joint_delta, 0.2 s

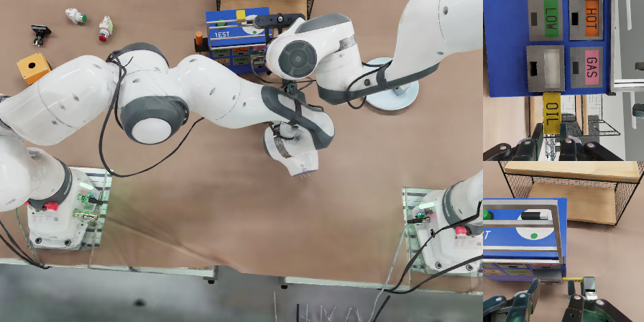R joints 55 12 2 -126 -67 150 106, 383 -26 168, 61 9 -79, 14 -99 0, 33. L joints -64 65 -17 -81 105 83 127, 418 -75 80, 99 17 0, 0 0 100, 19. Camera -250 19 1061, 34 2 -94, 6 -100 0

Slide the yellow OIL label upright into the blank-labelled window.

R499500501500500502499501 L498497501496499499497481
